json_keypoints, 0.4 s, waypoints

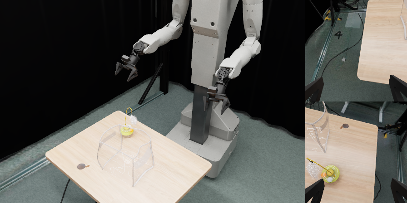R 601 -298 359, 80 -9 -60, 0 -99 16, 89. L 593 300 331, 76 11 -64, 0 -99 -17, 89. Base. Camera 1883 747 1300, -69 -45 -56, -54 84 0
{"right": {"points": [505.3, -286.8, 430.4, 600.8, -244.0, 350.2, 601.1, -351.9, 367.4]}, "left": {"points": [501.5, 286.6, 408.0, 592.7, 246.1, 321.9, 592.7, 353.9, 340.7]}, "base": [0.0, 0.0, 0.000]}

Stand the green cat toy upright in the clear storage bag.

{"right": {"points": [505.2, -286.8, 430.4, 600.6, -244.0, 350.0, 600.9, -351.9, 367.1]}, "left": {"points": [501.5, 286.6, 408.0, 592.7, 246.1, 321.9, 592.7, 353.8, 340.7]}, "base": [20.1, 0.0, 0.017]}
